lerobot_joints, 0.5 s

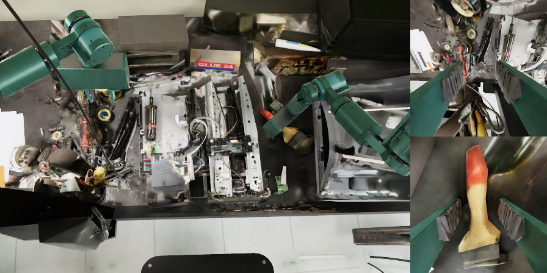R joints -40 80 42 -23 48 56 -18, 553 -226 18, 14 9 -99, 65 -76 2, 53. L joints 0 72 7 -58 -95 88 -54, 533 256 279, -5 5 -100, -1 -100 -5, 44. Camera 33 14 1331, 34 -1 -94, -3 -100 0
{"right_j1.pos": -40.3, "right_j2.pos": 80.3, "right_j3.pos": 42.0, "right_j4.pos": -23.4, "right_j5.pos": 47.6, "right_j6.pos": 55.7, "right_j7.pos": -18.2, "right_grip.pos": 66, "left_j1.pos": -0.3, "left_j2.pos": 71.5, "left_j3.pos": 6.7, "left_j4.pos": -58.0, "left_j5.pos": -95.0, "left_j6.pos": 87.8, "left_j7.pos": -54.0, "left_grip.pos": 55}

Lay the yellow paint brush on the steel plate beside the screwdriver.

{"right_j1.pos": -40.7, "right_j2.pos": 80.8, "right_j3.pos": 42.5, "right_j4.pos": -24.3, "right_j5.pos": 46.3, "right_j6.pos": 56.1, "right_j7.pos": -10.2, "right_grip.pos": 58, "left_j1.pos": 0.0, "left_j2.pos": 71.5, "left_j3.pos": 6.9, "left_j4.pos": -58.1, "left_j5.pos": -94.7, "left_j6.pos": 87.6, "left_j7.pos": -53.8, "left_grip.pos": 55}
